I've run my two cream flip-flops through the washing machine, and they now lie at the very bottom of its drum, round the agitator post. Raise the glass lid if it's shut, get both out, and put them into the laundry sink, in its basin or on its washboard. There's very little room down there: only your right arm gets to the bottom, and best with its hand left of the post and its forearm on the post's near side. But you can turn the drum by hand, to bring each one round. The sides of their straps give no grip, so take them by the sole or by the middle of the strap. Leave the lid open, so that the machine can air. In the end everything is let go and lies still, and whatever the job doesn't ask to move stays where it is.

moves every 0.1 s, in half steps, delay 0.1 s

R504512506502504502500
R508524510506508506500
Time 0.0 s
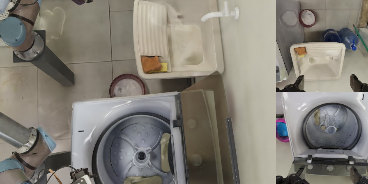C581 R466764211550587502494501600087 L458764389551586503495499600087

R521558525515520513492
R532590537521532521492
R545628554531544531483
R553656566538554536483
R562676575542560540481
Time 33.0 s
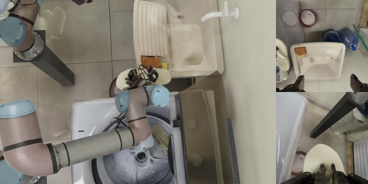C581 R490841323460584537487455588015 L458764389551586503495499600087

R547510728499538520490
R549510728501540520490
R548510726501540518490
R548514726503540520490
R546516726503542520490
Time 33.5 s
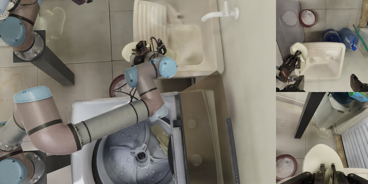C581 R496843354459580544508455589015 L458764389551586503495499600087

R546528724503542524490
R544540722503544526490
R544554708503544528490
R543564692503542530490
R537566660503538528490
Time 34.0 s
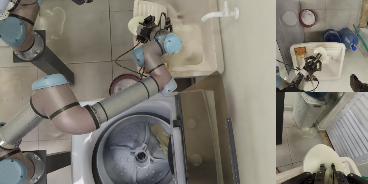C581 R504848390461574555535457583015 L458764389551586503495499600087

R532566633505532526490
R529572601503522518490
R526578577503514512490
R518574553502508506490
R514568537
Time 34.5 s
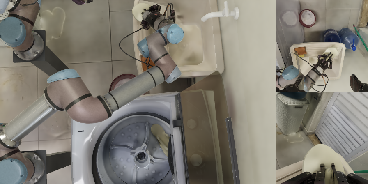C581 R509857409461569562551461576015 L458764389551586503495499600087

R509556524
R507546514
R504530508
R502518504
R502510502
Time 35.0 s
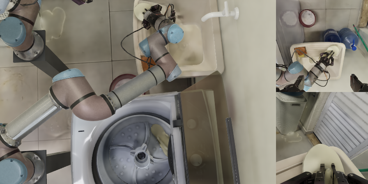C581 R511867413462568563553461575015 L458764389551586503495499600087

R502504500
hold
hold
hold
R500500500500500500514
R500500500500500500510
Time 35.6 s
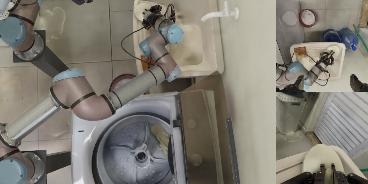C581 R511868413462568563553461575015 L458764389551586503495499600087

R500500500500500500521
R500500500500500500521
R500500500500500500515
R500500500500500500510
R506488494
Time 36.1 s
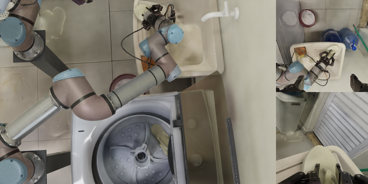C581 R511868413462568563553461575035 L458764389551586503495499600087

R509478486
R519456471
R528432457
R526430449
R521436443498502500500
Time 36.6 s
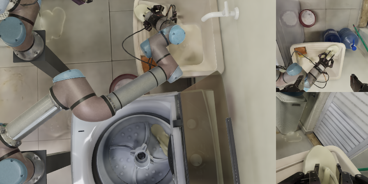C581 R513864411462568563553461575036 L458764389551586503495499600087

R506446420498508502500
R495456398496512504500
R482460361496520508490
R472460331496526510490
R465460307496530510485
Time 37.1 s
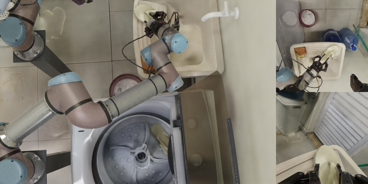C581 R514856398463568564557463573036 L458764389551586503495499600087

R460458292495532512485
R458458284495532512488
R456458278495534512490
R456458278495534512489
R456458276495534512489
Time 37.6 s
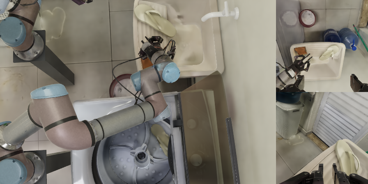C581 R509850367470567567571468563018 L458764389551586503495499600087

R454462276495536512489
R454466276495536512490
R452472276495538514489
R450478276495538514490
R448486276495540514494
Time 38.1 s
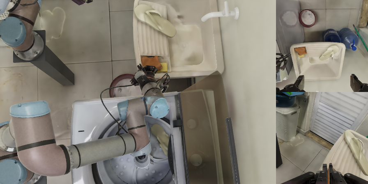C581 R503845333478568571583475550005 L458764389551586503495499600087

R444494278493542516495
R442504278493544516500
R438512281493546518500
R446532284493548518500
R454548290493550518500
